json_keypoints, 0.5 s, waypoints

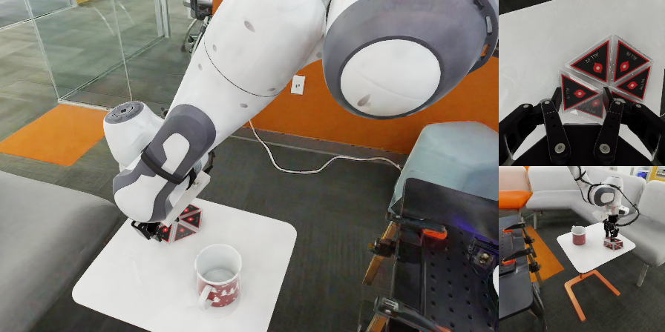R 680 -6 18, -3 -14 -99, -12 -98 14, 61. Camera 312 412 632, 29 -73 -61, -91 -40 5
{"arm": {"points": [684.0, 10.9, 137.0, 685.4, 33.8, 12.5, 675.6, -45.4, 24.0]}}

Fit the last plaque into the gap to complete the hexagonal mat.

{"arm": {"points": [684.5, 2.6, 136.6, 684.4, 6.4, 14.9, 680.4, -34.1, 20.6]}}
